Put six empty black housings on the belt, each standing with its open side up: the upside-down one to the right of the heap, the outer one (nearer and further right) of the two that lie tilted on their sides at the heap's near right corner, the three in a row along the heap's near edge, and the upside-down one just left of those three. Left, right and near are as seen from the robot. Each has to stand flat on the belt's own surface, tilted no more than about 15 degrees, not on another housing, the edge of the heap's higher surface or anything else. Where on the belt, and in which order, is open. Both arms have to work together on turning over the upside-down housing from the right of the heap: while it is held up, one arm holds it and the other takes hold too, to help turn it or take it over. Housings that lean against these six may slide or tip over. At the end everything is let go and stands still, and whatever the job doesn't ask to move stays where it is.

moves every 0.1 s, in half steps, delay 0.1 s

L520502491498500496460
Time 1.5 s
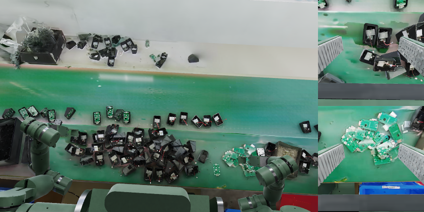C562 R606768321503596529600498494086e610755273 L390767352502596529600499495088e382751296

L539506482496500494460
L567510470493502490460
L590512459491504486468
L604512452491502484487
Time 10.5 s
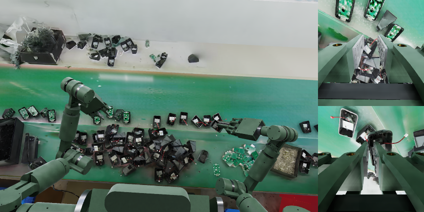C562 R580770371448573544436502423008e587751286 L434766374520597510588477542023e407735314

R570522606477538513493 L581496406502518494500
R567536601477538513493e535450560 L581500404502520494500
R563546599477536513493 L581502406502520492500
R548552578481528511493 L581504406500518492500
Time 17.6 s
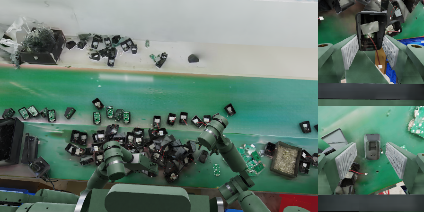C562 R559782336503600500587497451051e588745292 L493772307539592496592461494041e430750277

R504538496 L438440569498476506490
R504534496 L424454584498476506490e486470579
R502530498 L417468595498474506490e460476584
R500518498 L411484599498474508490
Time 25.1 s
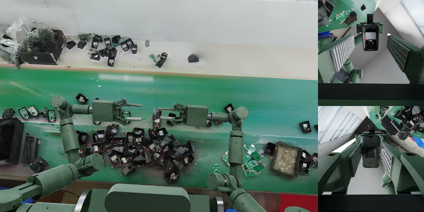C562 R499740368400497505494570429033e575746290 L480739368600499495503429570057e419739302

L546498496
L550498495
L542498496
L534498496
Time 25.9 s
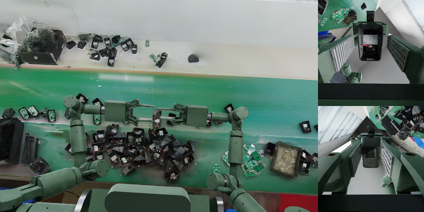C562 R499740368400497505494570429033e575746290 L494738366600500494504430571052e424740299

L500502500500500500460
L500500500500500500461
L500500500500500500461
L500500500500500500461
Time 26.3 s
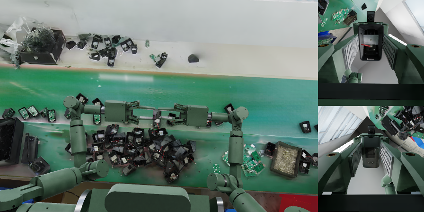C562 R499740368400497505494570429033e575746290 L494739366600501494505430571040e424740299

R500500500500500500526
R500500500500500500526
R522500499500500500524
R544502498500500500509
R557508489500500494468 L478500501e472514501
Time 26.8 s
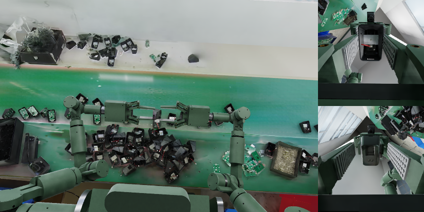C562 R501740367400497505495570429056e576746290 L494739366600501494505430571040e424740299

R565514481497500488468 L454500504e458518506
R543534442492502466477 L437522523511504519490
R521552405489504445500 L428538544524506537490
R516556391489504439506 L425548562535510550490
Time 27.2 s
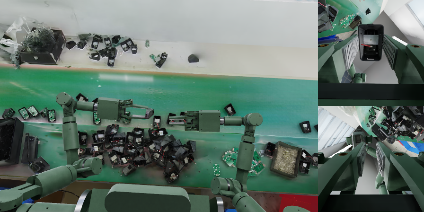C562 R513746357402517505508567426020e580750285 L484742370599511493513426566040e414740304

R516556387489504437500 L426560574541512562490
R516556387489502437500 L422560578543512564490
R518558387489502437500 L422560578541514564490
R516562391489502437500 L422560580542514566490
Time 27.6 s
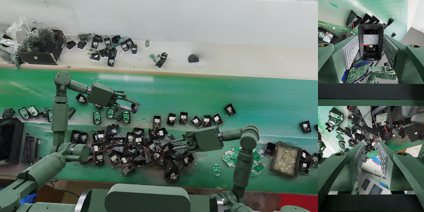C562 R517759332423563503536548420023e576754275 L467756386582557495554426539040e401729319

R516566393489502439500 L422560578544512566490
R515564407489502445500 L422560576543512564490
R512560419489502448500 L424560576541514564490
R507546442494502462500 L424560576539514564490
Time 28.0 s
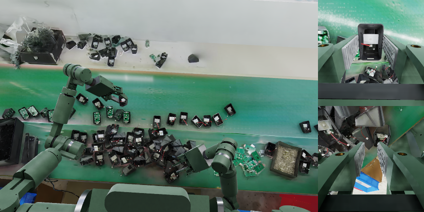C562 R521774310460592497550519416023e570754270 L449769404543589514589455511040e397722324

R504530462497500476500 L426560572539514562490
R503516482497500488500 L441562555533510550490
R500504498 L456566540524508537490
L477560519511504519490
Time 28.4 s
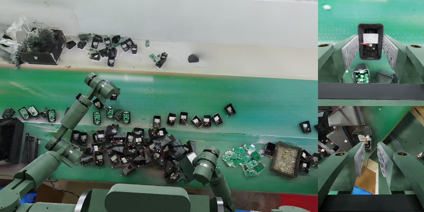C562 R522780303475597495552509415023e567753268 L436781418509593536600492497040e396725323

Re515500511 L494552502
Re515500511 L498526500
L498506498
hold
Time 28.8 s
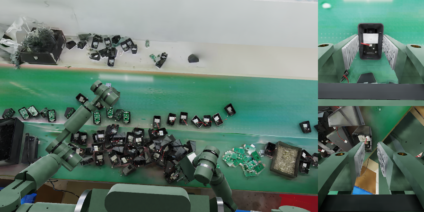C562 R522780303475597495552509415023e569754269 L433791420502591540600500495040e396729321

hold
hold
hold
hold
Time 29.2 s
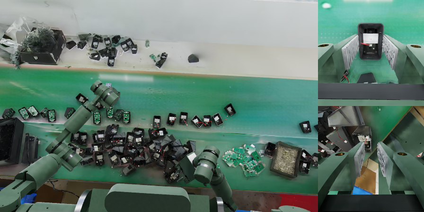C562 R522780303475597495552509415023e569754269 L433791420502591540600500495040e396729321

hold
hold
R496512494504502500500 L500500500500500500521
R489524491506504500500 L500500500500500500521
R490534493504502500500 L502478496500500500520
